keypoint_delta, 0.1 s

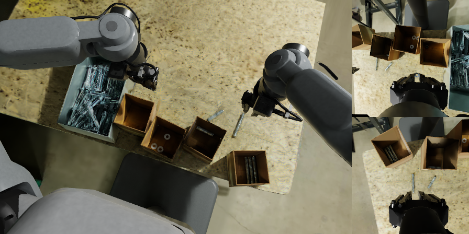R 228 852 251, 0 100 -1, -91 0 41, 21. L -70 806 317, 21 98 -5, -95 21 25, 15. Camera 1000, 0 96 27, 100 0 0

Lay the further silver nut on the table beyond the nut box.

R500500500504500498496500502 L514541515516497494487503503
